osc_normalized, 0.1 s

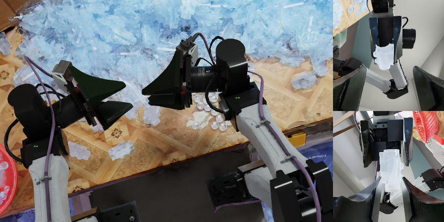R 251 -13 227, 27 95 -13, -41 0 -91, 32. L 263 45 233, 29 -95 -12, 36 -1 93, 77. Camera 61 4 1058, 17 -5 -98, -28 -96 0

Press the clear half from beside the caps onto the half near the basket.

[0.000, 0.000, 0.000, -0.001, -0.004, 0.001, 0.50, 0.001, 0.001, 0.002, 0.000, 0.000, 0.000, -0.76]
